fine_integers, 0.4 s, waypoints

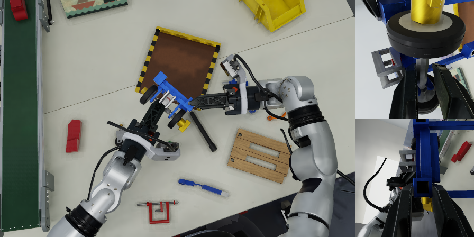R 348 -93 205, 26 96 -5, 32 -13 -94, 18. L 375 -29 190, 69 -71 -9, 9 21 -97, 16. Camera 78 37 947, 32 -11 -94, -33 -94 0
34816,-9252,20454,-16366,-735,-4729,1814,37500,-2867,19028,-5342,18659,-15624,1632

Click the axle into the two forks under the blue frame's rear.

34694,-9288,20308,-16420,-818,-4761,0,35104,-307,19467,-5357,18615,-15681,1750
